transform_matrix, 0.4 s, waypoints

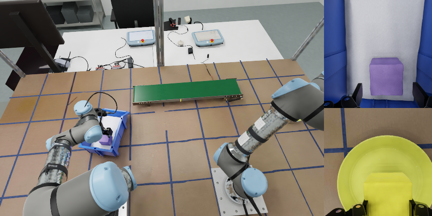R 466 -888 81, 0 0 -100, -100 1 0, 52. L 346 383 122, 1 0 -100, -19 -98 0, 79. Camera -106 39 1093, 54 -2 -84, -8 -100 -2
right matrix: -0.008 -1.000 -0.003 0.466 -1.000 0.008 0.001 -0.888 -0.001 0.003 -1.000 0.081; gripper: 0.052
left matrix: 0.982 -0.189 0.006 0.346 -0.189 -0.982 0.000 0.383 0.006 -0.002 -1.000 0.122; gripper: 0.079

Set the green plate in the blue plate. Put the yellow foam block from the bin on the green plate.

right matrix: -0.008 -1.000 0.000 0.466 -1.000 0.008 0.002 -0.893 -0.002 0.000 -1.000 0.059; gripper: 0.079
left matrix: 0.982 -0.188 0.004 0.346 -0.188 -0.982 0.001 0.383 0.004 -0.002 -1.000 0.072
